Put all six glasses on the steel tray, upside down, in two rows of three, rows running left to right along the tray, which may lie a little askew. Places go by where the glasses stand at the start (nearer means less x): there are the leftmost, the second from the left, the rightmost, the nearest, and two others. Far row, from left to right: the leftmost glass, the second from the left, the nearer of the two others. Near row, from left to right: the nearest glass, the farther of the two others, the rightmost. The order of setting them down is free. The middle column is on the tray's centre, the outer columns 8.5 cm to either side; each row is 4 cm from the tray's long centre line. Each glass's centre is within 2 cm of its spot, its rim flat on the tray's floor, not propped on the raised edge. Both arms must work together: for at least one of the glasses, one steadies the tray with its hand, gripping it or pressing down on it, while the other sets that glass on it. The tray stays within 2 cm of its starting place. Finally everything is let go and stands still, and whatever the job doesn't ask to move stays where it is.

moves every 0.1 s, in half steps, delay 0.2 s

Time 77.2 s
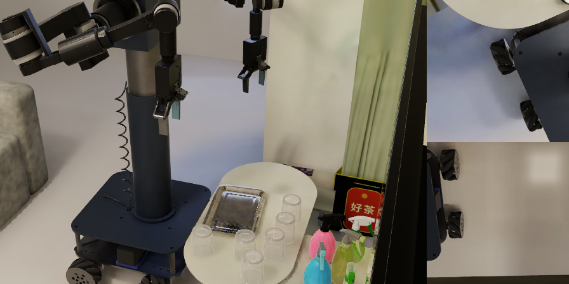C531 R469713616499600501470501405086 L538760763500600500429500429086 E500556

R535542560498494492500 L485570379501522502500
R538544563498494492500 L485570379501522502500
R538546565497494490500 L485564396500518500500
R538546565499492490500 L485558415500514500500
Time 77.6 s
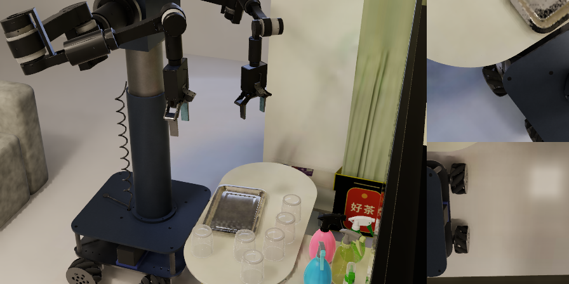C531 R477722629505600499472501404086 L536775737500600500418500443086 E500556

R538546563499492490500 L487552447500510500500
R538550565497494491500 L492554475
R539550567496492489500 L497552492
R539550565498492488500 L499550498
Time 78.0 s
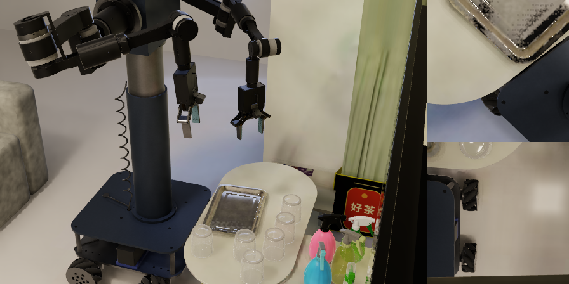C531 R486732642511599498476501403086 L534787725500600500414500449086 E500556

R539550565498494488500 L499548498
R539550567498492488500 L500548500
R539550565498492488500 L500550500
R540550565497494491500 L500550500
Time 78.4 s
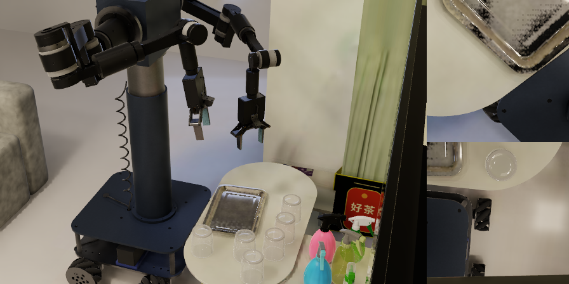C531 R494741656518598497481501402086 L534797725500600500414500449086 E500556

R539546565499492490500 L500546500
R537546568499492492500 L500548500
R539548567499494492500 L500548500
R541550566499492490500 L500550500
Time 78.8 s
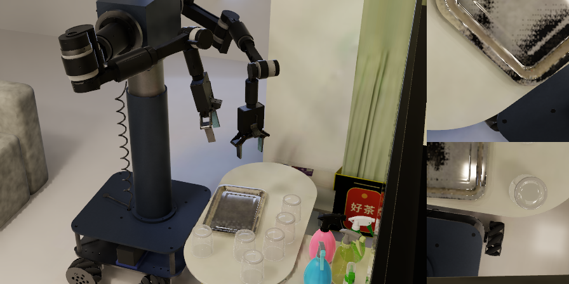C531 R503751670526597497486501401086 L534806725501600500414500448086 E500556

R539550567499492490500 L500550500
R539550567499494492500 L500550500
R539550565499494492500 L500550500
R539550567499492490500 L502550499
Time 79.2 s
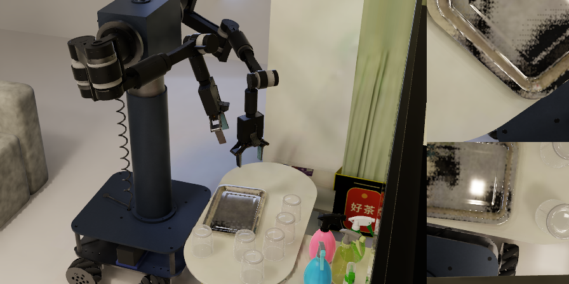C531 R512761684532595498490501400086 L534816725501600500414500448086 E500556

R535546562499492492500 L500550500
R532542559499494492500 L500550500
R525532542498496494500 L502544499
R516524530 L502540499
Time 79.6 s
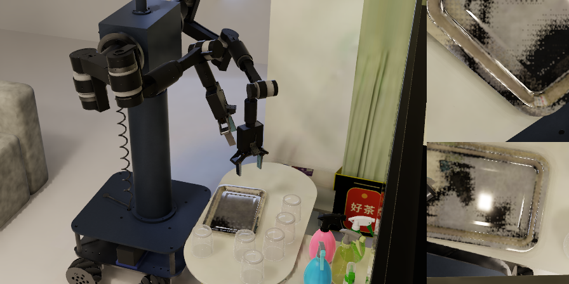C531 R520771697538592499495501400086 L534826725501600500414500448086 E500556

R511514515 L502526499
R504508507501498497500 L500514500
R501502502 L500506500
hold
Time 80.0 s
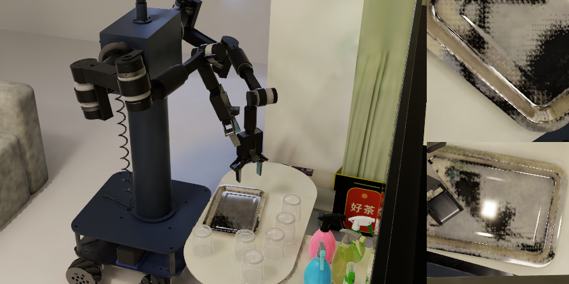C531 R523773702540592499496501400086 L534831725501600500414500449086 E500556

hold
hold
R501502496 L499502503500498500500
R501502489 L497502503497496499500
R504514461 L493500511495484497500
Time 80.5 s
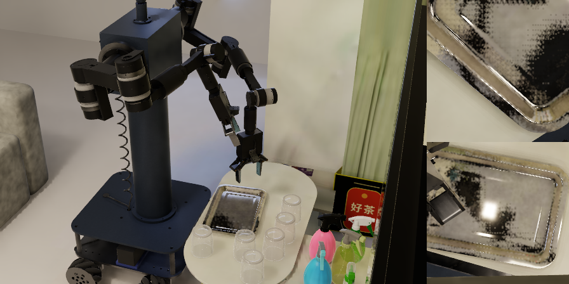C531 R522773702540591499497501400086 L533832725501600500414500449086 E500556

R505526437499500503500 L489500518494474496500
R505554418 L485502526494470494500
R505576408501500504500 L480502528491466492500
R504588404 L483502531491464492500
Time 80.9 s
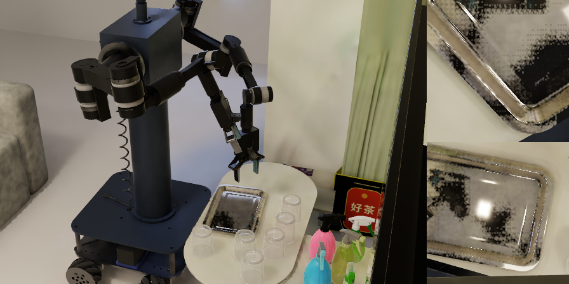C531 R524779690540592499497500400086 L531832728504600496425500434086 E500556

R503596402501500504500 L483502531493466492500
R503596402499500504500 L483504531494464489500
R503598400499502504500 L480506530494464489500
R502596405499500504500 L480516530494466489500
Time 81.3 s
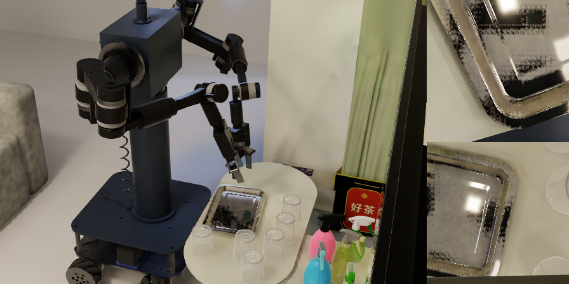C531 R525799670537593500499500400086 L527832734513599492446500416086 E500556

R502596405502500506500 L480524530494466489500
R501584415 L484526527497468491500
R500574424501502502500 L487528523497474492500
R501548451 L490520514499484496500
